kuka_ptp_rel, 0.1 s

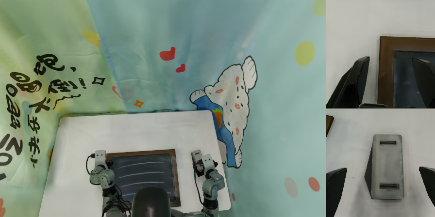R joints -14 -23 -20 -35 -26 76 69, 260 -242 72, 65 20 -73, 28 -96 -2, 82. L joints -31 21 18 -18 53 89 -72, 293 270 52, 60 0 -80, 3 -100 2, 50. Camera 69 -15 1066, 47 -3 -88, -3 -100 2

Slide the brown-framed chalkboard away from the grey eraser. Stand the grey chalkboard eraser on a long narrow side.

R: PTP_REL {A1 0.00, A2 0.01, A3 0.00, A4 0.03, A5 0.02, A6 -0.06, A7 -0.03}
L: PTP_REL {A1 -0.10, A2 -0.05, A3 -0.08, A4 0.05, A5 0.24, A6 0.07, A7 -0.15}
